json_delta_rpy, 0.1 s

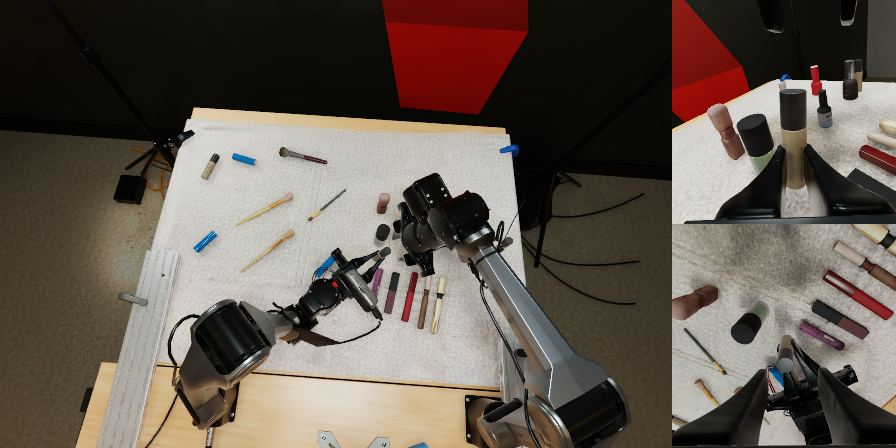R 314 -77 168, 4 20 -98, -93 -35 -11, 39. L 314 -37 72, 69 -72 -11, -72 -67 -17, 12. Camera 80 47 904, 35 2 -94, 8 -100 1

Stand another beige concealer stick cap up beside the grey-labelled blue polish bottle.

{"right": {"position": {"x": 0.4, "y": -0.6, "z": 0.0}}, "left": {"rotation": {"roll": -0.1, "pitch": -0.2, "yaw": -0.1}, "grip": 0.00}}
